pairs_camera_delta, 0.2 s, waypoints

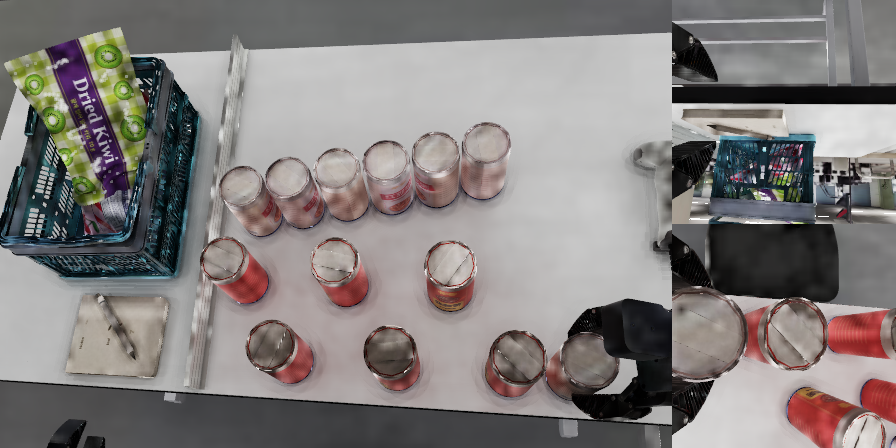R 297 173 742, -38 31 87, 8 -93 37, 64. L -350 295 855, 12 -77 63, -13 -64 -76, 54. Camera 866, -16 -38 -91

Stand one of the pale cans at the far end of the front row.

R: position x=-1 y=+1 z=+1 rotation rx=-0.1 ry=+0.0 rz=+0.2 grip=-13 | L: position x=+0 y=+0 z=+0 rotation rx=+0.1 ry=+0.0 rz=+0.0 grip=+1
